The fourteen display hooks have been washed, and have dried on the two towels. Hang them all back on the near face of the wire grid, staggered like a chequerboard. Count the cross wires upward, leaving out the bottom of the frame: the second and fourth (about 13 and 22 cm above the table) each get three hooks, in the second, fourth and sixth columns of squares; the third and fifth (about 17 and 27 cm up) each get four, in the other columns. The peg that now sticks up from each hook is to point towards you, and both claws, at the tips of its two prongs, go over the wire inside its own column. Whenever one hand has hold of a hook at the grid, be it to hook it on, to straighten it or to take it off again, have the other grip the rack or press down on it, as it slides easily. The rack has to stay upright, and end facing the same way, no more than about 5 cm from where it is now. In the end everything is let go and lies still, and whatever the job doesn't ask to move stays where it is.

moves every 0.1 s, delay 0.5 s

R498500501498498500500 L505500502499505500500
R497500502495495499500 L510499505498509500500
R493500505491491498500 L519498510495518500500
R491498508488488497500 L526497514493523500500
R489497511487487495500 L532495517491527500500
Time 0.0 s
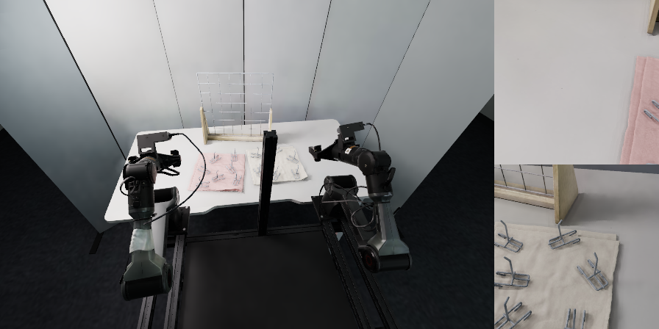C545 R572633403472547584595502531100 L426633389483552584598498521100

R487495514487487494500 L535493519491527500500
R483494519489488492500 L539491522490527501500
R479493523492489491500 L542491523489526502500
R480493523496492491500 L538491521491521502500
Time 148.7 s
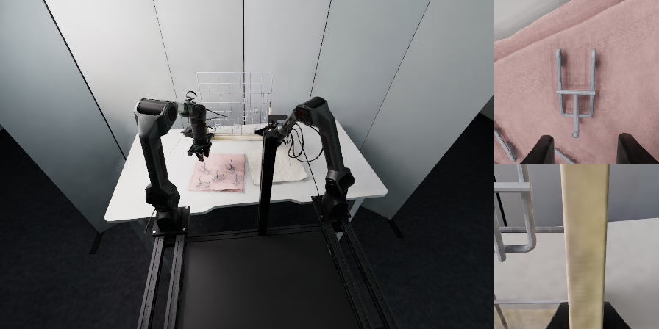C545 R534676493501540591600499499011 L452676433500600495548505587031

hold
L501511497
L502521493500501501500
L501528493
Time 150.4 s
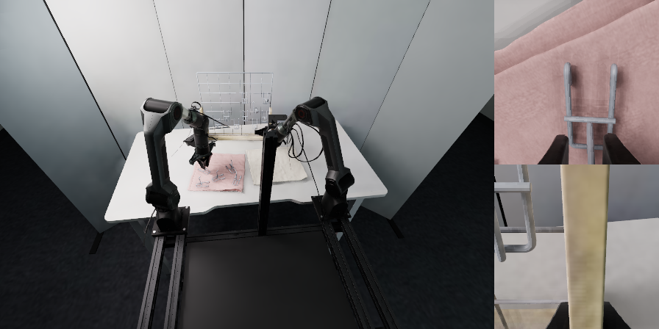C545 R534676493501540591600499499011 L452687430497600492549508587002

L499479500
L500480500
L500485501
L500492501
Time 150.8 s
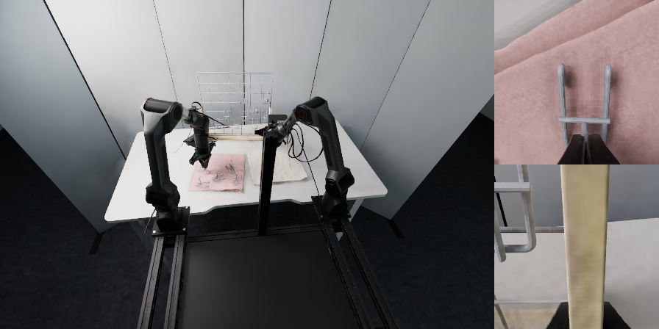C545 R534676493501540591600499499011 L452687430497600493549508587002

L500494501
L500495502
L500496502
L500496502
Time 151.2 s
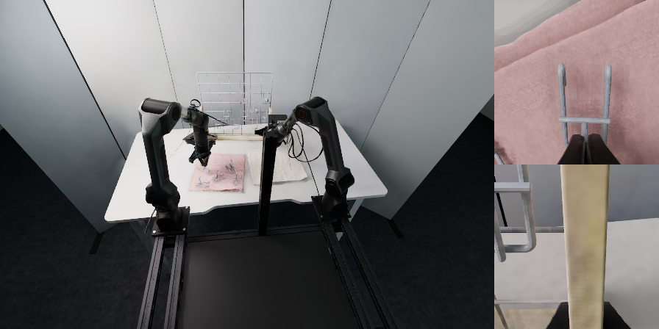C545 R534676493501540591600499499011 L452683430497600493549508587002

L500496501
L500497501
L500497501
L500497501
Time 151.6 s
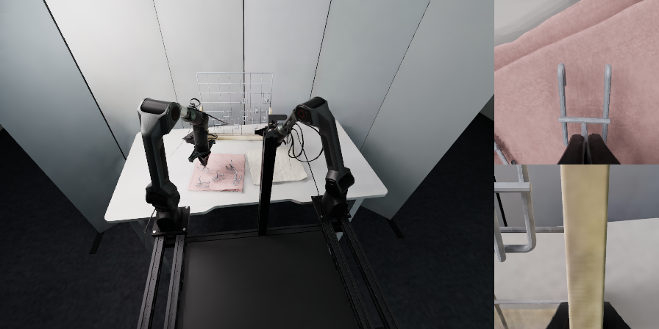C545 R534676493501540591600499499011 L452682430497600493549507587002

L500497501
L500497501
L500497501
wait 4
L500492501
L500485501501500499499
L500476507506503495499
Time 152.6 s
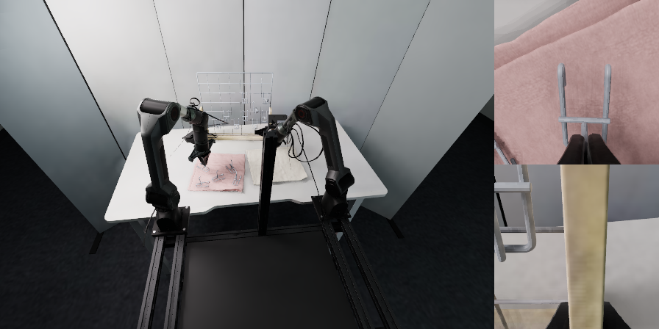C545 R534676493501540591600499499011 L452682431497600494549507587002

L501471513512506492499
L501474524521511489499
L503479531528515487499
L503484537533518490499
L503485540536519494499
L502484542537518499499
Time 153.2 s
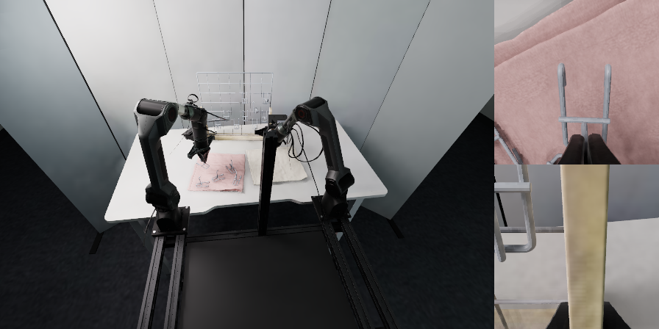C545 R534676493501540591600499499011 L452675432500600499553501585002

L501483543538518504499
L500482544537516509499
L499480544537515513499
L498479544535513518499
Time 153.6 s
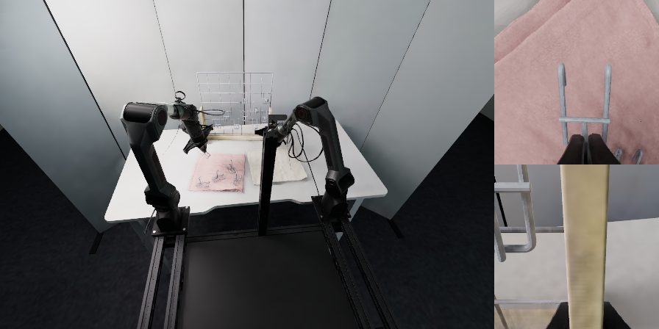C545 R534676493501540591600499499011 L453668442514595529566469568002

L498480543534511522499
L497484541531508527499
L496485539529506530499
L495487536525502530499
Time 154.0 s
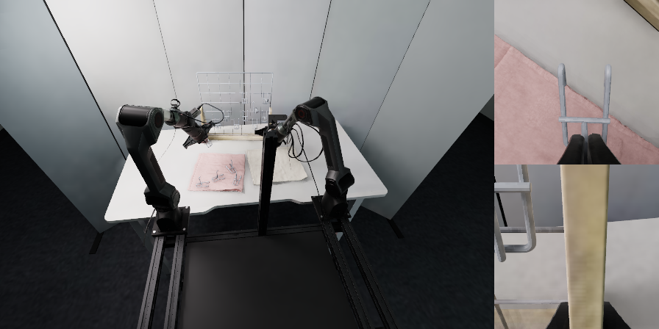C545 R534676493501540591600499499011 L453663456518578560580453537002

L494487535522500528499
L495488535517498523499
L495488535514497519499
L496492529509497511499
